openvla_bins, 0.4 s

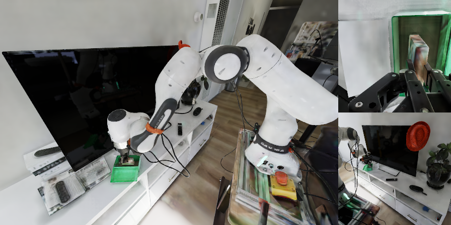R -243 266 710, -11 76 64, 1 65 -76, 17. Camera 678, 3 -85 -53

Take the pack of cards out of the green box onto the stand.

143 89 116 133 132 130 0
